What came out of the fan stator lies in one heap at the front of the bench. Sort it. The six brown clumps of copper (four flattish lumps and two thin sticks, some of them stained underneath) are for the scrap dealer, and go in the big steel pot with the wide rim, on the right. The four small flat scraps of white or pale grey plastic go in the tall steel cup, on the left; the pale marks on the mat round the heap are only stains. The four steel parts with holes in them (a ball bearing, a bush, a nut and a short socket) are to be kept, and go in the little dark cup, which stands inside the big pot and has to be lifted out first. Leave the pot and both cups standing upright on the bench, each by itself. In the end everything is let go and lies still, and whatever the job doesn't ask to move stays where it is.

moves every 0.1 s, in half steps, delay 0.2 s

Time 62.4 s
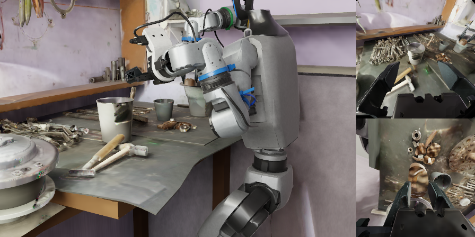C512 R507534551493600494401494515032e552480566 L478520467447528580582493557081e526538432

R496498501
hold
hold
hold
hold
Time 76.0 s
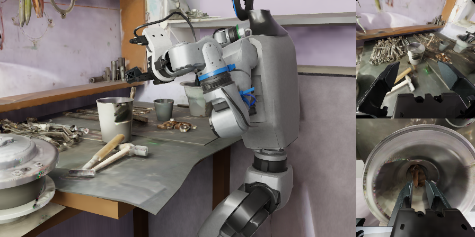C512 R519542584484598487418494557025e567490573 L478520467447528580582493557081e526538432

R494440463510498500500
R486468434510496498500
R476492400508492494500
R469502383507492493500
R469522375506492491500
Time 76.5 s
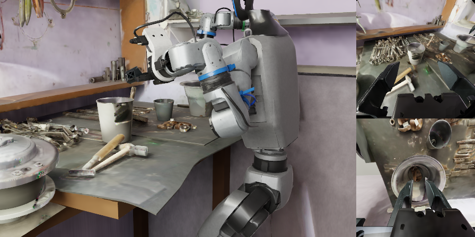C512 R516529574484599494416489553025e566484570 L478520467447528580582493557081e526538432

R471536379506494491500
R473554389506496491507e395530483
R474566396503498490507e390550475
R470570401503498493509
R467564404504498495505
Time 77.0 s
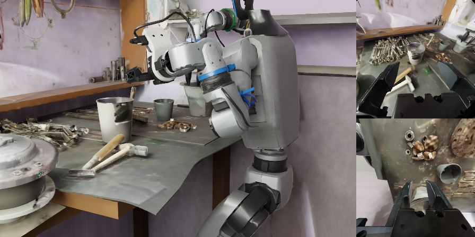C512 R509540545494600496410497544032e547486565 L478520467447528580582493557081e526538432

R467566415504500495506
R468566423505502497500
R475560457506502498500
R480556482508502501500e478530469
R485534506508502504500
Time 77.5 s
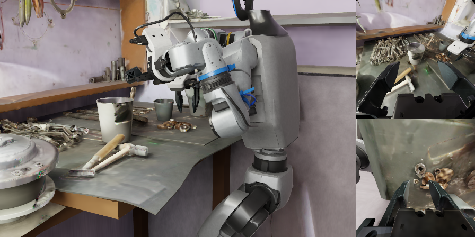C512 R505556524502600496408504539040e528499554 L478520467447528580582493557081e526538432

R497518502
R496504505
R496502505
R495502503
R495500503
